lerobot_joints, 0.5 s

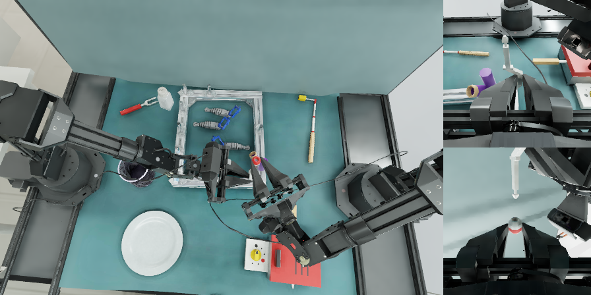R joints 34 8 34 -89 93 -48, 3 -95 253, 87 49 1, -49 87 1, 19. L joints 0 17 30 0 -30 2, -6 -80 145, -2 -95 -30, -100 2 0, 6. Camera -175 -21 802, 36 2 -93, 7 -100 1
{"right_j1.pos": 34.4, "right_j2.pos": 8.2, "right_j3.pos": 33.9, "right_j4.pos": -88.8, "right_j5.pos": 93.0, "right_j6.pos": -48.0, "right_grip.pos": 26, "left_j1.pos": 0.5, "left_j2.pos": 16.8, "left_j3.pos": 29.5, "left_j4.pos": -0.5, "left_j5.pos": -29.8, "left_j6.pos": 2.3, "left_grip.pos": 9}

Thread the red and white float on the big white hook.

{"right_j1.pos": 34.3, "right_j2.pos": 9.7, "right_j3.pos": 34.3, "right_j4.pos": -88.5, "right_j5.pos": 92.6, "right_j6.pos": -46.2, "right_grip.pos": 5, "left_j1.pos": 0.5, "left_j2.pos": 16.8, "left_j3.pos": 29.5, "left_j4.pos": -0.5, "left_j5.pos": -29.8, "left_j6.pos": 2.3, "left_grip.pos": 0}
